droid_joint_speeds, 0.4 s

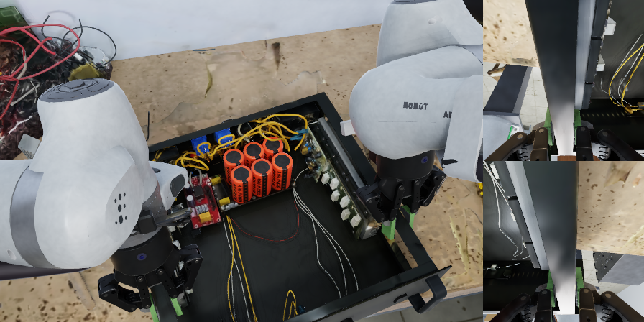R joints -4 10 14 -129 0 111 1, 404 -251 124, -44 -3 -90, 16 -99 -4, 25. L joints -6 5 -20 -135 -14 117 -26, 346 111 130, -42 -6 -91, 18 -98 -2, 25. Camera 204 30 771, 48 -9 -87, -19 -98 0

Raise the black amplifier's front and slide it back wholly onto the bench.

[0.00, 0.05, 0.00, 0.07, 0.00, -0.03, 0.00, 1.00, 0.01, 0.04, 0.02, 0.06, 0.02, -0.02, 0.00, 1.00]
